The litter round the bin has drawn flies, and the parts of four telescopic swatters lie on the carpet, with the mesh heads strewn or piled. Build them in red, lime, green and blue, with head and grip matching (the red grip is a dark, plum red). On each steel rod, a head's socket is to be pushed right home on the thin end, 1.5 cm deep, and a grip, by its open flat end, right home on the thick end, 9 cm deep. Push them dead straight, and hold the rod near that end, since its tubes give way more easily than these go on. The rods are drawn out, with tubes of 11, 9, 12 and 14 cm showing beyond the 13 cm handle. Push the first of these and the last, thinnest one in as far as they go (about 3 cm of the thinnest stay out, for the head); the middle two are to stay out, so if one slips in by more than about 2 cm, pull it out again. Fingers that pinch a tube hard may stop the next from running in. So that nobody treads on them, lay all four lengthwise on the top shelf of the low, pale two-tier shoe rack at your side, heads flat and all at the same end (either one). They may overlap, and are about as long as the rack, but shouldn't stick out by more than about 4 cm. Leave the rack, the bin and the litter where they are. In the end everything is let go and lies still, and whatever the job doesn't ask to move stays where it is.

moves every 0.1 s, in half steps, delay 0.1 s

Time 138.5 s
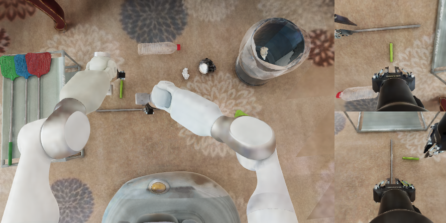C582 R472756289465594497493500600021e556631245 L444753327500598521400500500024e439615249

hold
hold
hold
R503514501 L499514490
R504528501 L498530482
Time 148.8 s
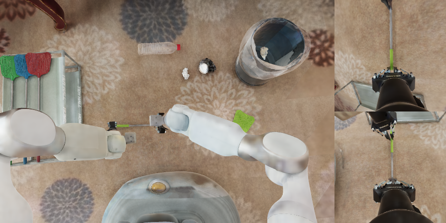C582 R486761268466594497494501600006e577635235 L438759267478593528505530405012e423605250

R463496495 L553500501
R469496495 L539500502
R467492496 L544502500
R466492494 L542502499
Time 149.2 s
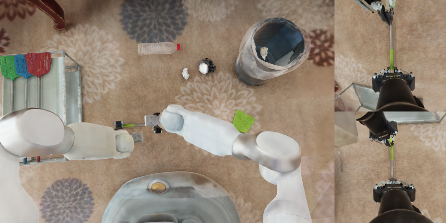C582 R482761268467594498495501600007e574636236 L444759267477593529505530405012e427606250

R469492495 L538500500
R471492495 L534500501
R475492496 L529500499
R478494497e489494510 L525502500
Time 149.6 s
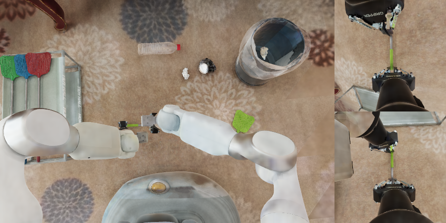C582 R479760268466594498495501600007e572637236 L448759267477593529505530405012e429607250

R475494496e487492511 L532502500e520502502
R472492497 L536500501
R469488495 L534500499
R469488495 L534498499
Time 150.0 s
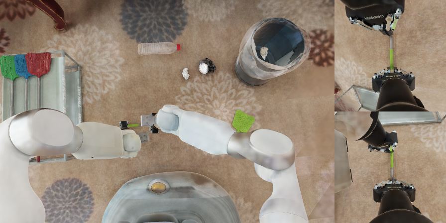C582 R479761268468595497495501600006e570636238 L449759267476593528505530405011e431607250

R469488495500498506494 L534500499
R468488494500498506494 L534500499
R468486494500498506494 L533500498
R468486494500498506494 L533500498
R468486494500498506494 L533500498
R468486492500498506494 L533500498
R468486492500498506494 L533500498
R468486492500498506494 L513500496500500494516
R468486492500498506494 L494500496500500494516
R472488490499498504494 L481498494499500496513
L463496495
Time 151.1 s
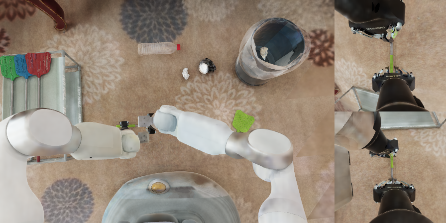C582 R475760267465594498494501600006e569636238 L449759267478593529506531405024e429606250

R503510501 L478484499501502496500
R501518502 L489472497501504489500
R502526499 L489460497491506478500
R506530498 L489456491482508470500
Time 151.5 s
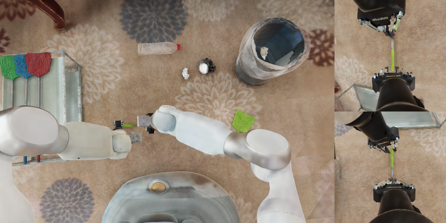C582 R474761267465594498495501600006e568637237 L445755267485595528506529404026e423601250

R508528497 L482466502486506477500
R507524496 L490484495486504484500
R505516496500498500514 L496494495491502492500
R503508497500498500514 L494496506e485498494
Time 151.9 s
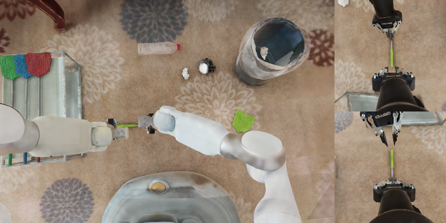C582 R474765267465594498495500600007e566639237 L443750266500598518505518402026e415591250

R503504497499500498512 Le490504495
R503504497 L501502496
R501504497
R503504497
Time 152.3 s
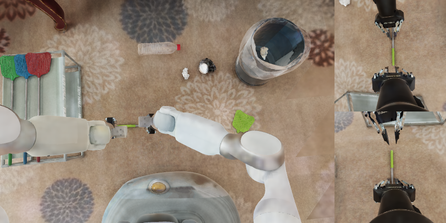C582 R474766267465594498495500600019e566639236 L443750267500598518505518402026e413590249

R503502497
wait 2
R506478500 L521502499499500496500
R510456499500498500500 L542504501496500495500
R542438507501488497500 L580506507494502489494
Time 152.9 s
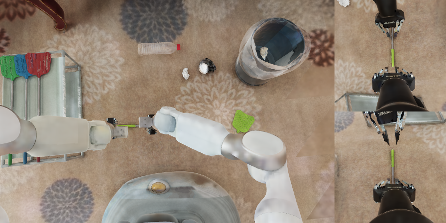C582 R476764266466594497494501600019e568637237 L445750266502599517506517402026e414591249

R575434509501480496500 L607508511494502487494
R613452515502474493540 L621510510491502486500
R626468511502470493540 L627510509491502484500e530540503
R636484510503470491540 L629508514491500484500e525546498
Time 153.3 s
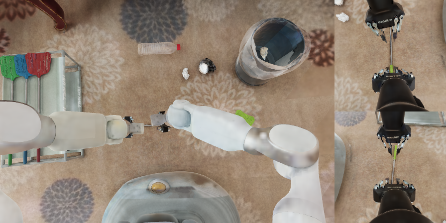C582 R493754267470595492479501598039e581627240 L467752267511599510505510401021e421596251

R638492511505468490540 L625508514491500484500
R638498509505468490540 L619506515492500484500
R638498509503470491528 L607508513493500485500
R638498509504470492513e554470478 L575510511495500491500e520544491
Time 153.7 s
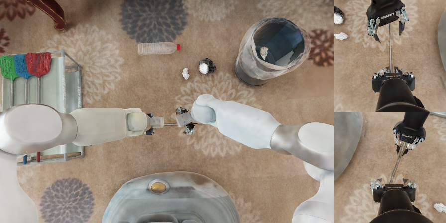C582 R521753269479597489457501590092e592616240 L492754268522597503505502400020e428604251

R640498515506470492500e553474474 L552510510496500495500e504542488
R640498515506472492500 L520508508
R637498514508470491500 L505502509
R642498514508470491500 L501498504
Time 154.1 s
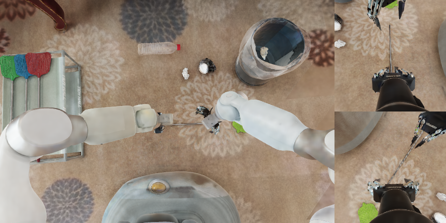C582 R549753270487598488437501578100e602611236 L500755269526597500505499400020e430610249

R640498510506470492500 Le482516491
R642498514508472493500e542484463 Le477518489
R642498514508472493500e541490459
R632500509507474496500
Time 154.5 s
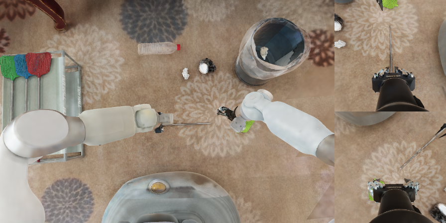C582 R577753272495599491421501561100e610606231 L501755269526597500506499400020e428612248

R621502510507476496500
R593502507507482496500
R565500506505490496500 Le482516489
R525498504 Le482516491
